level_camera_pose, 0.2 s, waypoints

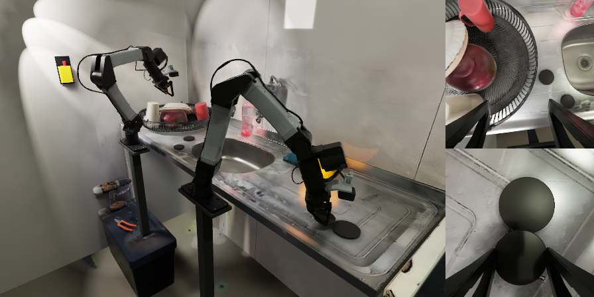R 305 507 695, 37 92 -10, -31 2 -95, 64. L -290 300 1490, 43 86 28, 55 0 -83, 72. Camera 664, 0 39 92, 100 0 0
R576627424537592490469502405064 L428575623543586528555500417072

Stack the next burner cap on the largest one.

R580622420543589484466500406060
